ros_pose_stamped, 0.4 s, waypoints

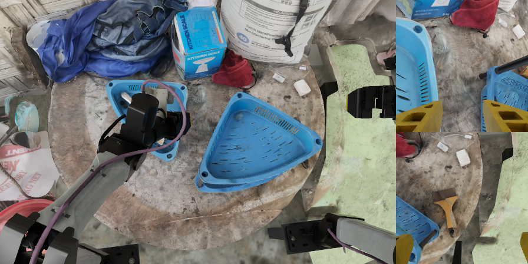R 277 -362 302, 46 -2 -89, -4 -100 0, 94. L 350 59 131, 50 -63 -59, -36 -77 52, 35. Camera 65 92 832, 32 -10 -94, -12 -99 7
right_pose: {position: {x: 0.2769, y: -0.3615, z: 0.3020}, orientation: {x: 0.971, y: -0.019, z: 0.238, w: 0.006}}
right_gripper: {position: 0.0944}
left_pose: {position: {x: 0.3499, y: 0.0592, z: 0.1306}, orientation: {x: 0.889, y: -0.089, z: 0.312, w: 0.324}}
left_gripper: {position: 0.0351}

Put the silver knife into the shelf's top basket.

right_pose: {position: {x: 0.2768, y: -0.3615, z: 0.3021}, orientation: {x: 0.971, y: -0.018, z: 0.238, w: 0.006}}
left_pose: {position: {x: 0.3771, y: 0.1095, z: 0.1109}, orientation: {x: 0.940, y: 0.060, z: 0.289, w: 0.172}}
left_gripper: {position: 0.0371}
